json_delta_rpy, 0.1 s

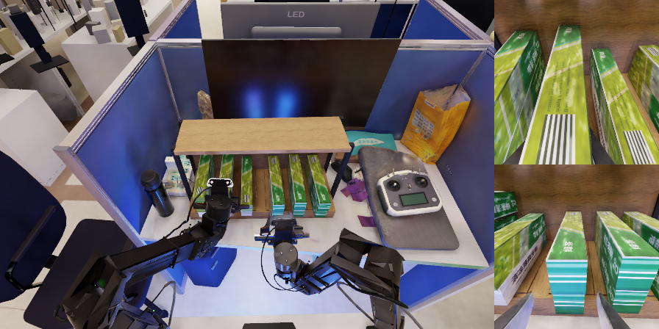R 331 -52 116, 100 1 -8, 1 -100 0, 58. L 393 127 172, 93 -4 -35, -6 -100 -4, 34. Camera -84 36 849, 66 1 -75, -1 -100 -3

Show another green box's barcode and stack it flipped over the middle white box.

{"left": {"position": {"x": -0.1, "y": -0.4, "z": 0.4}, "grip": 0.00}}
